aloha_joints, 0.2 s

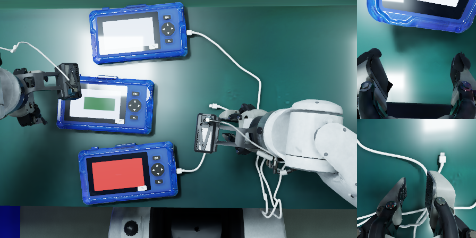R joints -63 -49 42 -115 -47 -32 69, 298 -66 64, 5 47 -88, 100 -9 1, 25. L joints 43 -29 -29 -98 41 -46 -68, 355 337 54, -1 0 -100, -99 -15 1, 81. Camera 299 2 874, 2 4 -100, 0 -100 -4
[0.756, -0.508, -0.505, -1.717, 0.712, -0.801, -1.185, 0.67, -1.093, -0.849, 0.733, -2.006, -0.820, -0.556, 1.208, 0.21]

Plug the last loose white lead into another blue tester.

[0.745, -0.504, -0.490, -1.717, 0.711, -0.797, -1.178, 0.66, -1.081, -0.851, 0.739, -1.983, -0.803, -0.563, 1.211, 0.22]
